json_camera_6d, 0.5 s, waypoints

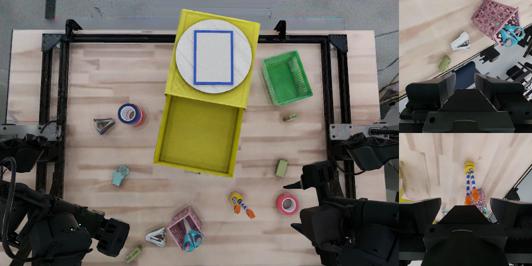R 204 159 472, -50 15 85, 17 98 -7, 78. L -198 242 523, 43 55 71, 84 4 -54, 30. Camera 699, 2 -8 -100
{"right": {"position": [0.204, 0.159, 0.472], "rotation": [0.849, -0.112, 0.517, 0.173, 0.982, -0.072], "gripper": 0.078}, "left": {"position": [-0.198, 0.242, 0.523], "rotation": [0.329, -0.831, 0.449, 0.842, 0.042, -0.538], "gripper": 0.030}}

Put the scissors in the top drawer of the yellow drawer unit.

{"right": {"position": [0.204, 0.159, 0.472], "rotation": [0.848, -0.110, 0.518, 0.171, 0.983, -0.072], "gripper": 0.079}, "left": {"position": [-0.100, 0.271, 0.529], "rotation": [-0.089, -0.621, 0.779, 0.876, -0.422, -0.235], "gripper": 0.030}}
